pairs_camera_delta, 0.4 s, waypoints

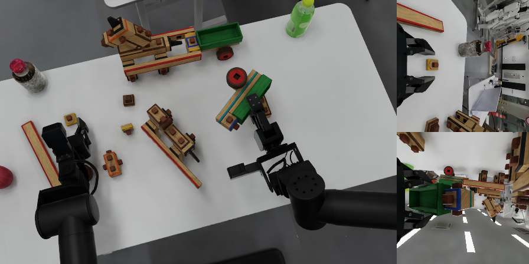R 134 -75 938, -38 -89 24, -8 -23 -97, 52. L -361 -17 1048, -29 -65 70, 94 -33 9, 50. Camera 1045, 0 -28 -96

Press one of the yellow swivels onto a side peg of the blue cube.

R: position x=-2 y=-2 z=-3 rotation rx=+0.2 ry=-0.6 rz=-0.3 grip=-41 | L: position x=+0 y=+3 z=+2 rotation rx=-0.4 ry=-0.3 rz=+0.0
